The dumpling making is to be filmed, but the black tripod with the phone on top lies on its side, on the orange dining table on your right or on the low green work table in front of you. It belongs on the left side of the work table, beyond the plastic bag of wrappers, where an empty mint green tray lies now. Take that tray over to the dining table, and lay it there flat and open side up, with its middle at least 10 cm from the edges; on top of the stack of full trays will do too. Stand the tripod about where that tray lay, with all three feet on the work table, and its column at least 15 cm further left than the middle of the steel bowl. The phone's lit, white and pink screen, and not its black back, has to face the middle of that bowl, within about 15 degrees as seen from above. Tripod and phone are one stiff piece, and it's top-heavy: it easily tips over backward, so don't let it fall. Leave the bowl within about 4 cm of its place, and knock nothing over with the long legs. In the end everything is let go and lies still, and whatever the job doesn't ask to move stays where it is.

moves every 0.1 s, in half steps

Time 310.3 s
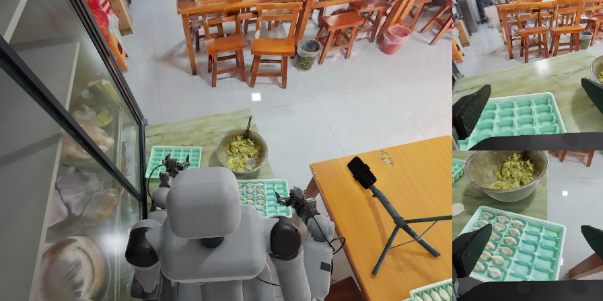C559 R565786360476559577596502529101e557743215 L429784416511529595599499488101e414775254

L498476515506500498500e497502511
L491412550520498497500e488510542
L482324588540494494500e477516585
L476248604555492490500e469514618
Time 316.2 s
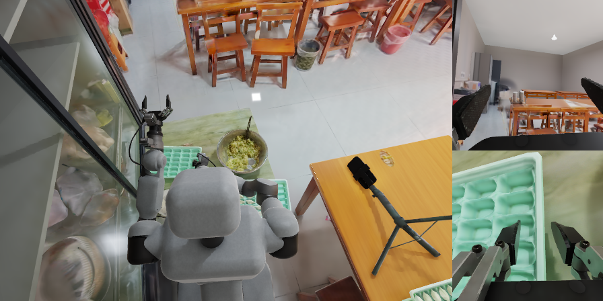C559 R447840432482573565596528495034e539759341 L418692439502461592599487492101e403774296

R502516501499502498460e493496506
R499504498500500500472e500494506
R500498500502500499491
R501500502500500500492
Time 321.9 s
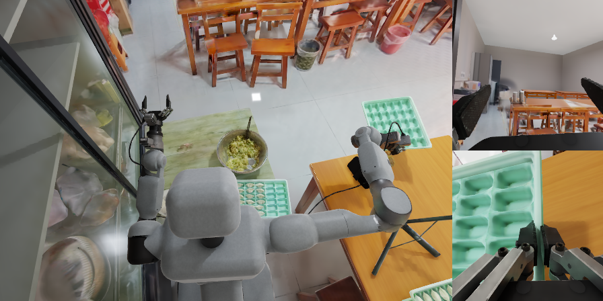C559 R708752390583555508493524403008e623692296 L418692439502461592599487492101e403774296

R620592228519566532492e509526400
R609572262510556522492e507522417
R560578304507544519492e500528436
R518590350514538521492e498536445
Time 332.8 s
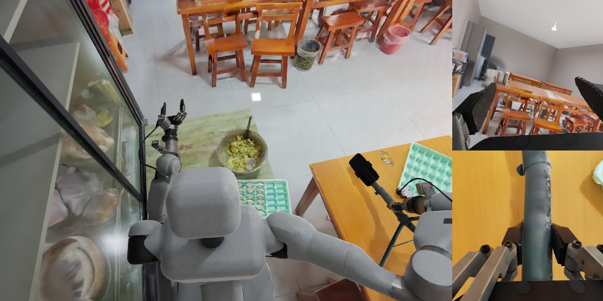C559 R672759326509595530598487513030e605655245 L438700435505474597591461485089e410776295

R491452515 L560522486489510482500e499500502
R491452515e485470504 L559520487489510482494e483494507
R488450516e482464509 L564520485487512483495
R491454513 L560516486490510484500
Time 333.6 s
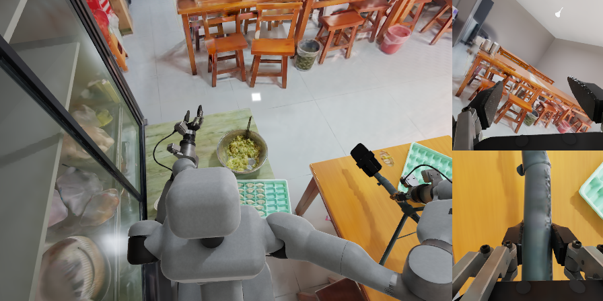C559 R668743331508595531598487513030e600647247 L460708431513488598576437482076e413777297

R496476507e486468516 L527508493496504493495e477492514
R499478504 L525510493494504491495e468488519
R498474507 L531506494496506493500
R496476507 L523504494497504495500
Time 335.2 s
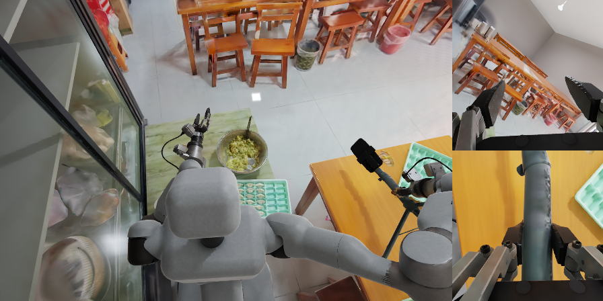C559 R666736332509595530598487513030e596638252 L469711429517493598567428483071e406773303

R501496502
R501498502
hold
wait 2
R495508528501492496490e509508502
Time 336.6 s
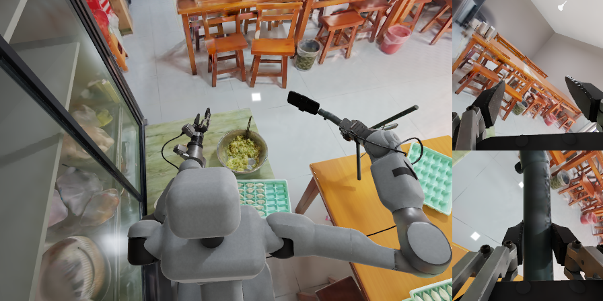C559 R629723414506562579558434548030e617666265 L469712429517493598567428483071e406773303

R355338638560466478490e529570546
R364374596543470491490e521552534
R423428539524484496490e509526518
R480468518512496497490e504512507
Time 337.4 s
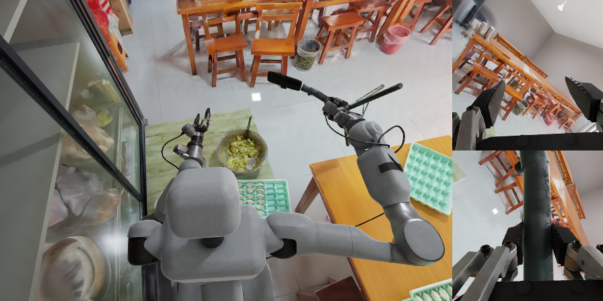C559 R608702431496539592545419537030e621675271 L469712429517493598567428483071e406773303

R497494503
R499494502
R501494502
hold
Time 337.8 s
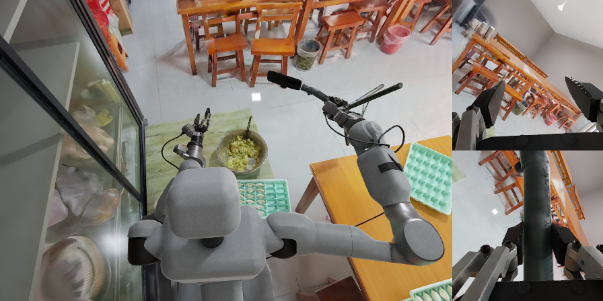C559 R608701431495539592545418536030e621675271 L469711429517493598567428483071e406773303

hold
hold
R501502504502502499490e501502502
R503508518506502498490e506514513
R504520538510502497490e510530528
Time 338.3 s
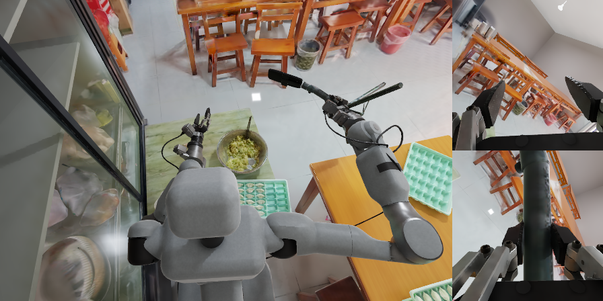C559 R609701434497535594544416533030e622678273 L469711429517493598567428483071e406773303

R503534557512502499490e512548546
R504542571516504500490e513560559
R495552582520506499490e510574570
R482564588522504496490e503586580
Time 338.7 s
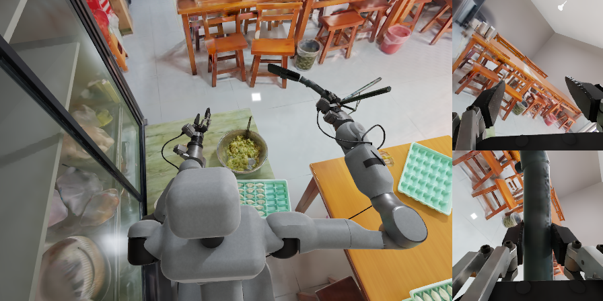C559 R609708449501521598543412519030e623691285 L469711429517493598567428483071e406773303

R460570591524502498490e494596586
R438564593528502497490e483604593
R411566586532500496490e469612595
R383570574532498498490e455614595
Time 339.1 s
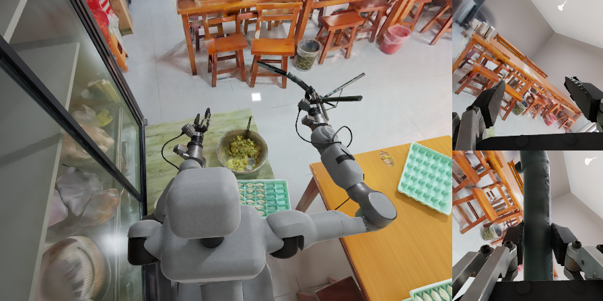C559 R595719467503498600540408497030e619712304 L469711429517493598567428483071e406773303

R353570562532494498490e440616593
R326558544536492497490e425614590
R303544523539488500490e412608583
R285532499537486500490e402600574
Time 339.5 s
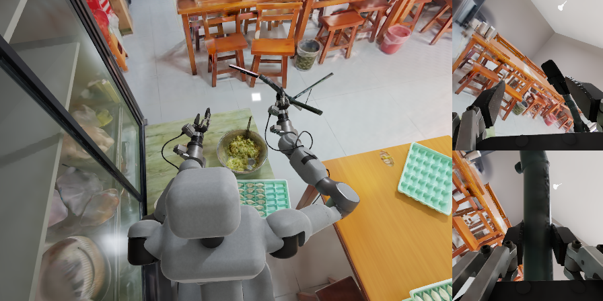C559 R560726475497470595539412474030e603734322 L469711429517493598567428483071e406773303

R277518477538484502490e395590565
R275502454540484504490e391580556
R285492437539482506490e390568546
R300486423535482507490e396558536
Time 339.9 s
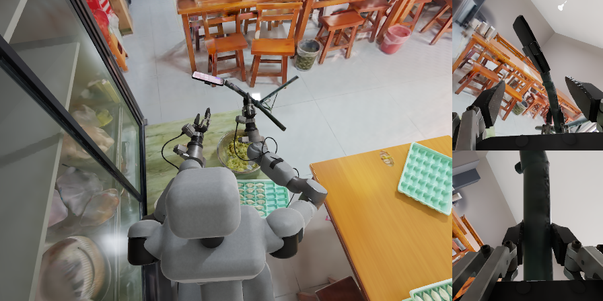C559 R516724465489443582545424454030e582750333 L469711429517493598567428483071e406773303

R323480417533484508490e403546526
R346478417529484509490e412538519
R377480427523486508490e429528513
R412486443516490506490e450518507
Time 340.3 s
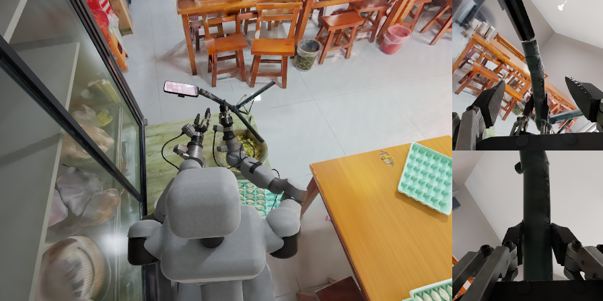C559 R489718450485427567554437444030e566757337 L469711429517493598567428483071e406773303

R447494462509494504490e472510503
R475500482e490504501
R490504492
R492502494
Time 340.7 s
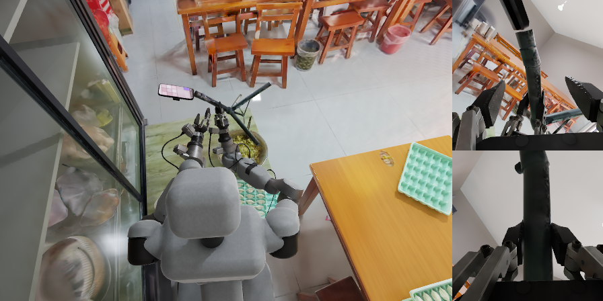C559 R485718447485426565556439443030e563758337 L469711429517493598567428483071e406773303

R492502494
R492500494
R492500494
R492500494
R495500495
R497500497
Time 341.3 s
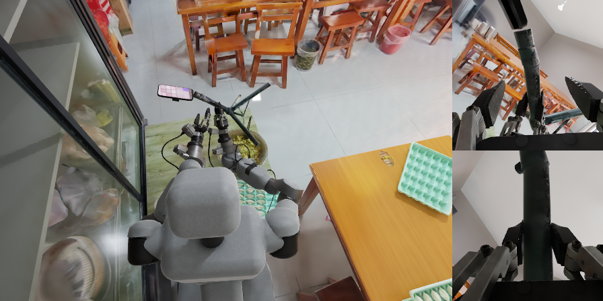C559 R484718447485426565556439443030e563758337 L469711429517493598567428483071e406773304

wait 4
L504500522
L509502543
L512502553499500498494
L510502555499500498494e494480549
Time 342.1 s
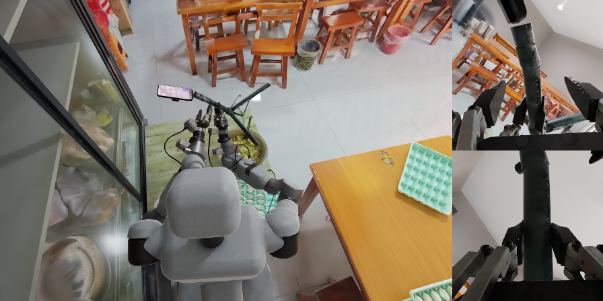C559 R484718447485425565556439443030e563758337 L472712436518493598566427482068e409772308

L505502534500500500495e479480539
L504502530501500502495
L508504531
L507502535
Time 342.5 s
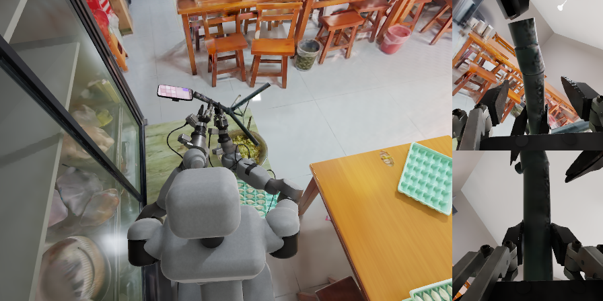C559 R484718447485425565556439443030e563758337 L473712443518492598566427482062e407769315

L503502520e484482525
L502502516e478480525
L503502518
L505502517
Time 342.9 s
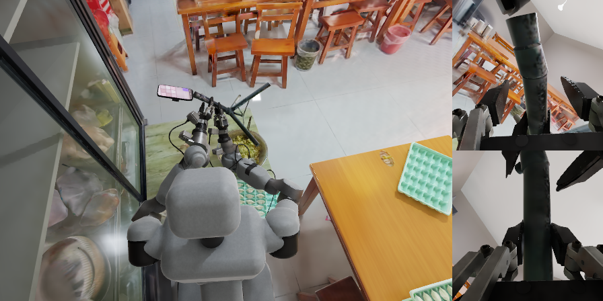C559 R484718447485425565556439443030e563758337 L474712446518492598566427482062e405767319

L504502515
L504502515e488486518
L504502515e484484519
L502502514
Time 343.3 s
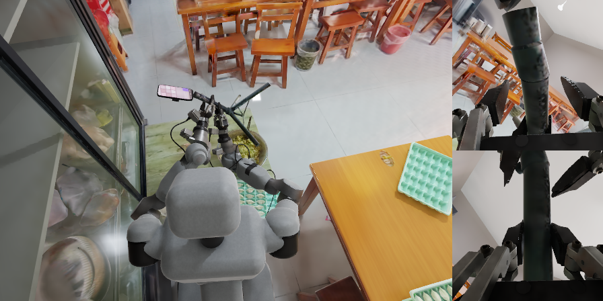C559 R484718447485425565556439443030e563758337 L475712449518492598566427482062e404765322

L500502508500500500460
L499502502500500500460
L498500501500500500460
L498500501500500500468
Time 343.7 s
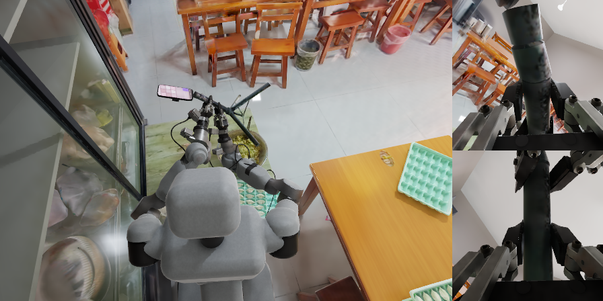C559 R484718447485425565556439443030e563758337 L475712450518492598566427482029e404764322

L498500501500500500473
L498500501500500500473
L500502500500500500473
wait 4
R500500500500500500540
R500500500500500500540
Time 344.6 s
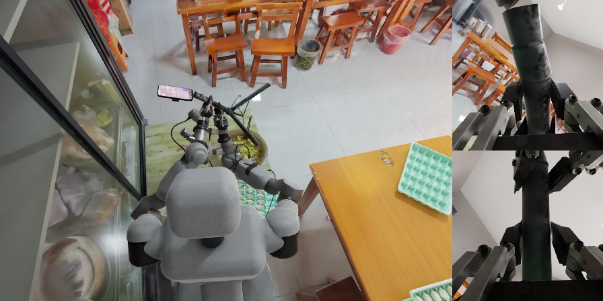C559 R484718446485425565556440443042e563758337 L475713450518493598566427482029e404764322

R501500502499500498538
R501506504498500499520 L499488498
R501508504498500499506 L499486498
R501506504 L499486498
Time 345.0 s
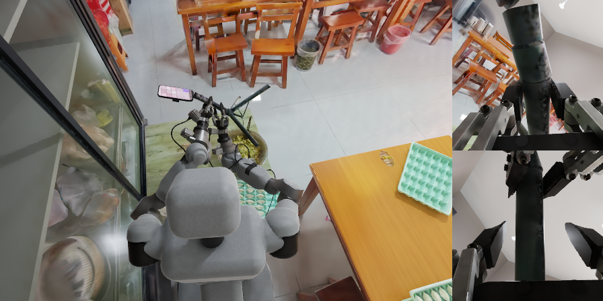C559 R484717446485425565556440443071e563757337 L475714450518493598567427483029e404764322

R501506504 L499490498
R501504502 L499494498
hold
hold
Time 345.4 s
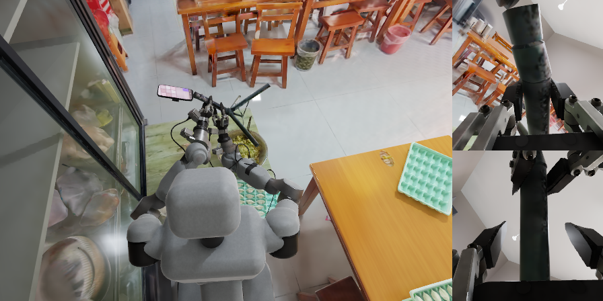C559 R484717446485425565556439444071e564758336 L475713450518492598566427482029e404764322

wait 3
R496520476500496500500e507508486
R488562414499486502500e527524454
R480606338495472505500e550538414
R478622293492464510500e562540390
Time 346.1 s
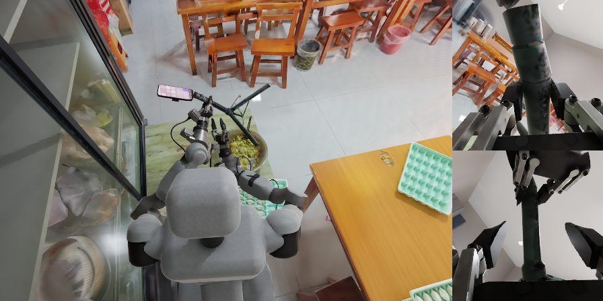C559 R482731426478426563564440451071e569762327 L475712450518492598566427482029e404764322

R488600300489466513500e557530396
R494556361490478511500e539516428
R500516436496490507500e517506469
R500496484
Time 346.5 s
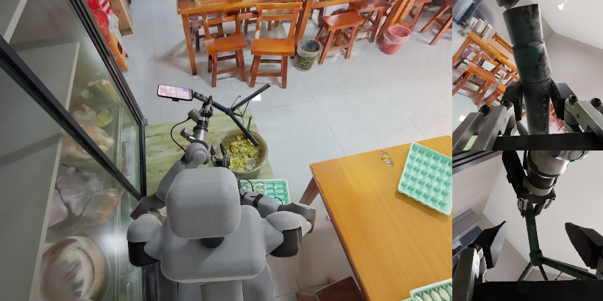C559 R481743403474428564572441464071e576765314 L475712450518492598566427482029e404764322

R501494498
R501494498
R501494498
R501494498
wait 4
L495498503502498501490e502502499
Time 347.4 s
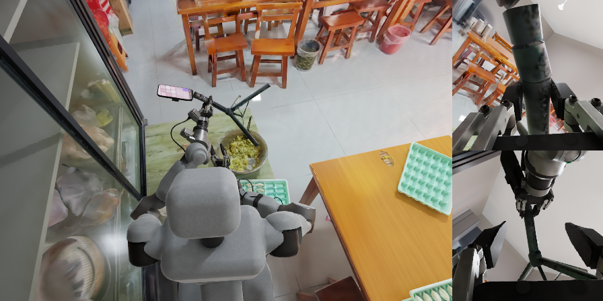C559 R481742402474428564573442464071e577765314 L475712450518492598567428482029e404765322

L478494510507496504490e500504492
L454494521513492509490e499510482
L429500529517488516490e499514473
L411508532520486522490e497518464
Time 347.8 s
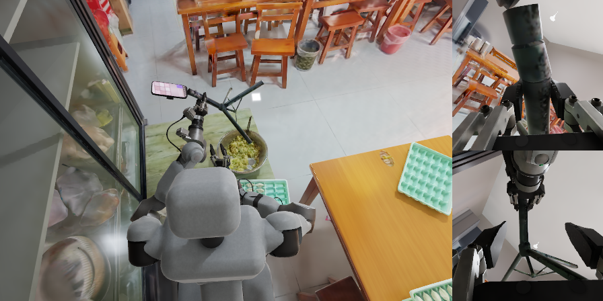C559 R481742402474427564573442464071e577765314 L465708453514481597574437477029e404767318

L403522532520486530490e495520458
L400542529518486537490e495520452
L401566524513486542490e496520447
L406594521507490548490e495520443
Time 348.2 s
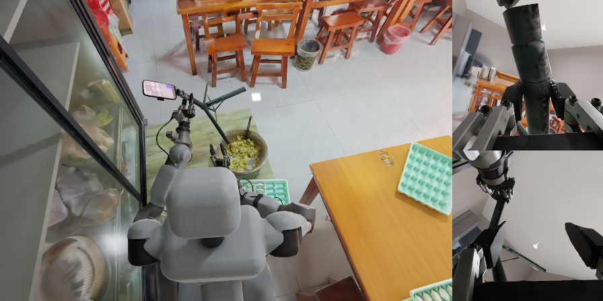C559 R481742402474427564573442464071e577765314 L449714457515470594590464475029e403770308

L413622515499494552490e495518441
L413648509491496552490e495516441
L417670499485498552490e495514443
L421682490477502547490e496512445
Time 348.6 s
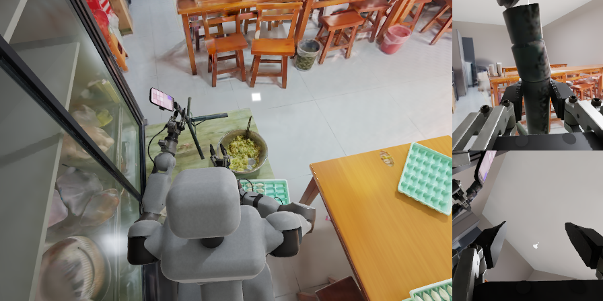C559 R481742402474427564573442464071e577765314 L435742457525482595597501474029e403773297

L423682481474504542490e497508449
L426668472474504534490e496506455
L435646467476502527490e497504464
L451614472480502518490e497502472
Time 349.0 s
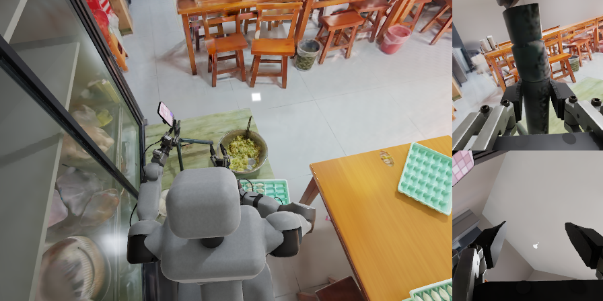C559 R481742402474427564573442464071e577765314 L424773452531505595593520468029e402775289

L468568482488500509490e498500484
L481526493e498500494
L491506498
L496500501
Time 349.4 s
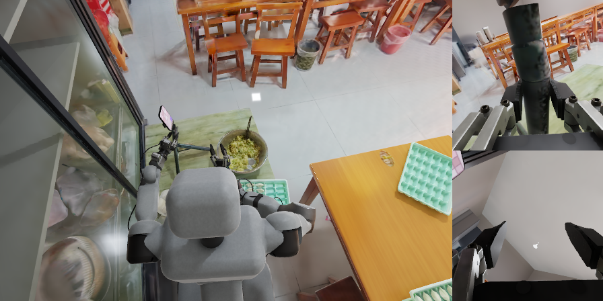C559 R481742402474427564573442464071e577765314 L421779450531510595592521467029e402775288

L496500501
L496500501
L496500501
L496500501
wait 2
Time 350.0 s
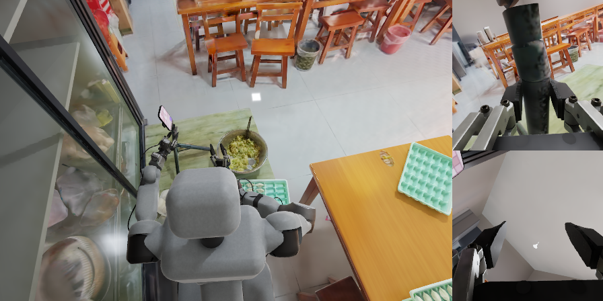C559 R481742402474427564573442463071e577765314 L421779450531509595592521468029e402775288

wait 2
L500508500
L500512500
L499518498
L501516498
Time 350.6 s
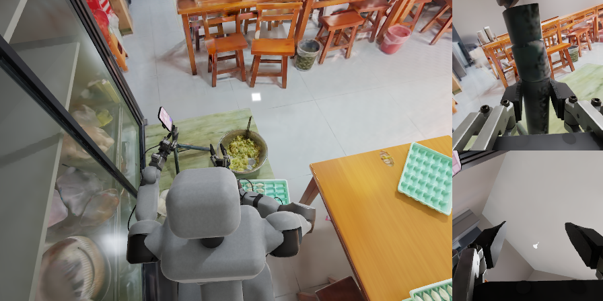C559 R481742402474427564573442463071e577765314 L420781450531509595592521468029e402775288

L501516498
L504514499
L502516499
L502516499
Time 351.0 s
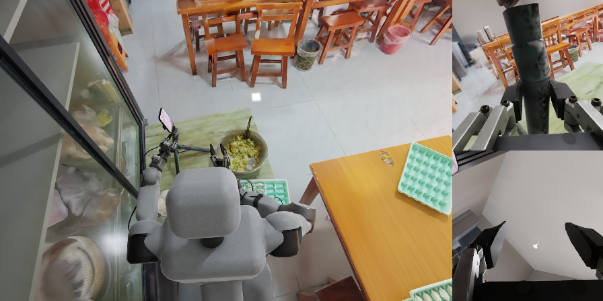C559 R481742402474427564573442463071e577765314 L420783450531509595592521468029e402775287

L502518499
L504520501
L504524499e492496500
L506528498e489496499
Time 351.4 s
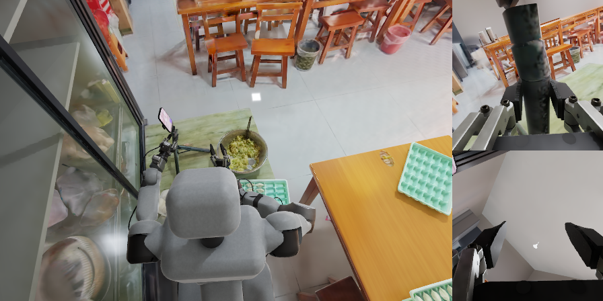C559 R481742402474427564573442463071e577765314 L420784450530507595593521469028e402775288

L507532496
L507534496
L505532495494500500490
L500500500500500500490
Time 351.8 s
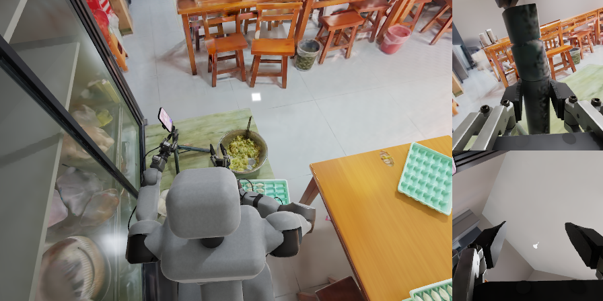C559 R481742402474427564573442463071e577765314 L420784451530506595593522469028e401774288

hold
L500504500
L502504499
L502506499
L502510499
L502508499
L500508500
L499508498
L499508498
L501508498
L499508498
L500508500
L500506500
L500506500
L502506499
L500506500
L500506500
L500504500500500500540
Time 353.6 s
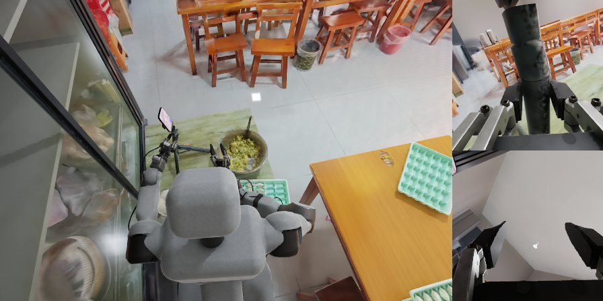C559 R481742402474427564573442463071e577765314 L420784451530506595593522469030e401774288

L499504498500500500540
L501502498500500500540
L502494499500500500529
L502494501500500500515
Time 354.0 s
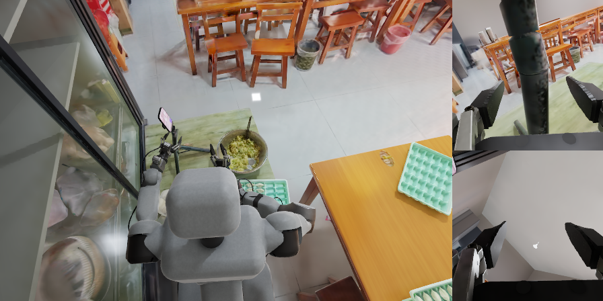C559 R481742402474427564573442463071e577765314 L420785450530507595593522469076e401774288

L502494499502500499507
hold
hold
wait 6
L492504477500496500500e501502473
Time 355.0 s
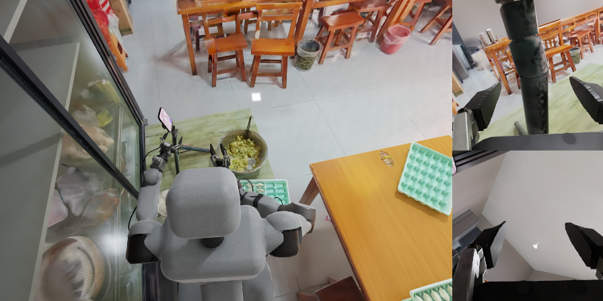C559 R481742402474427564573442463071e577765314 L420785450530506595593522470080e402775285

L473508422499486498500e507506411
L457508377500478500500e513502362
L464504387501482502500e511494377
L485496442500494500500e504494439
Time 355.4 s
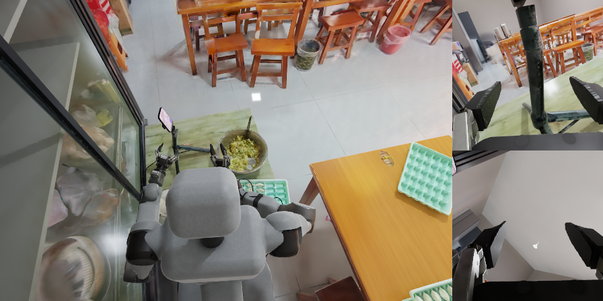C559 R481742402474427564573442463071e577765314 L413786431519506598596521481080e403775267

L496492485
L498494501
hold
hold
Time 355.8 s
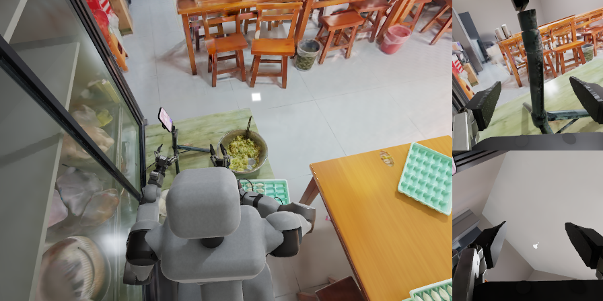C559 R481742402474427564573442463071e577765314 L413786430519506598596521481080e403774266

hold
hold
hold
hold
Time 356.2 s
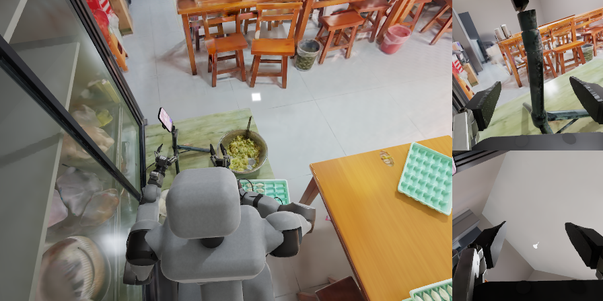C559 R481742402474427564573442463071e577765314 L413785430519506598596521480080e403774266

hold
hold
hold
hold
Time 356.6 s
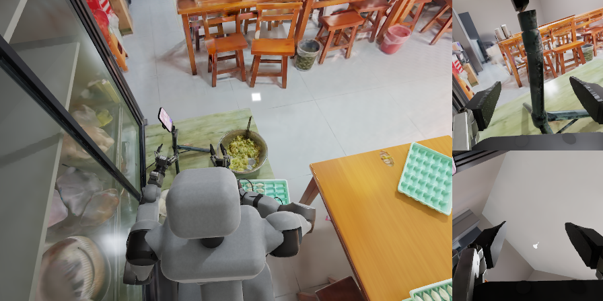C559 R481742402474427564573442463071e577765314 L413785431519506598596521480080e403774266

hold
hold
hold
hold
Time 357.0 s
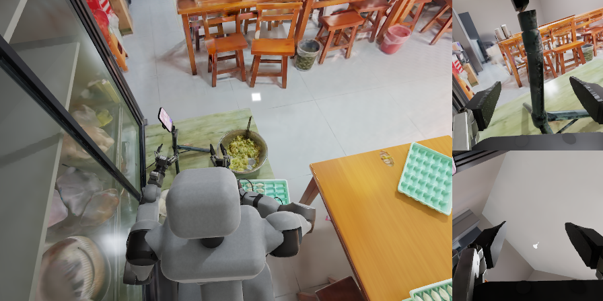C559 R481742402474427564573442463071e577765314 L413785431519506598596521480080e403774266

done
